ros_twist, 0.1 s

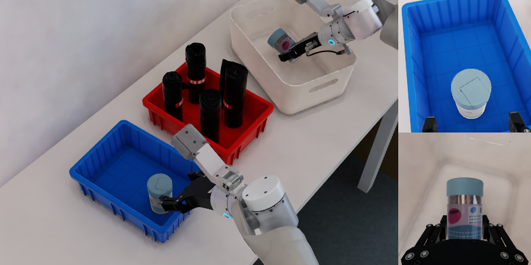R 708 -252 51, 64 -3 -77, -6 -100 -1, 44. L 599 255 130, 78 -4 -63, -5 -100 0, 66. Camera 161 683 1048, 42 -47 -78, -74 -67 0

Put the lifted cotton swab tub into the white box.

right_twist: {linear: {x: 0.004, y: -0.009, z: -0.034}, angular: {x: 0.03, y: 0.06, z: -0.06}}
right_gripper: {position: 0.000}
left_twist: {linear: {x: -0.002, y: 0.001, z: -0.004}, angular: {x: 0.00, y: 0.00, z: 0.00}}
left_gripper: {position: 0.066}
